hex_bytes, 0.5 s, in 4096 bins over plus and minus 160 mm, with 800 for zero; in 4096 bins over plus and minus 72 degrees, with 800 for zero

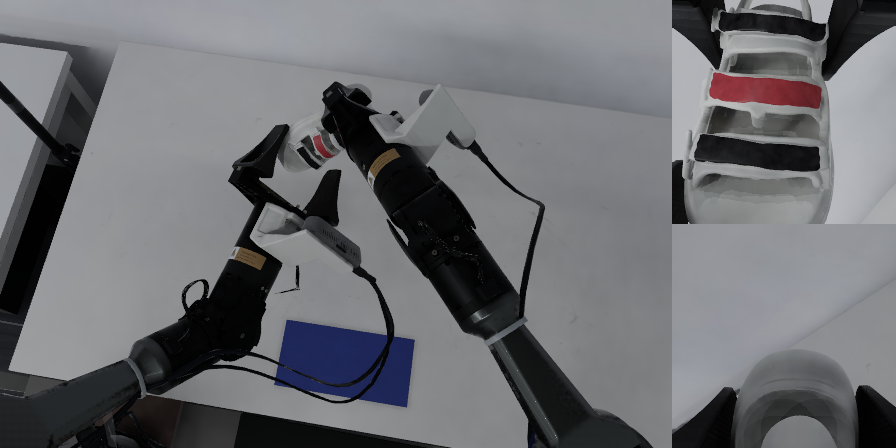R 13 610 360, -33 46 82, 57 79 -22, 48. L -37 647 312, 39 -1 92, 62 74 -26, 88. Camera 930, 0 94 34, 100 0 0

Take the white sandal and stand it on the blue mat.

8157F87FD8037FC7FDF2E7E47EF8038047F280100E
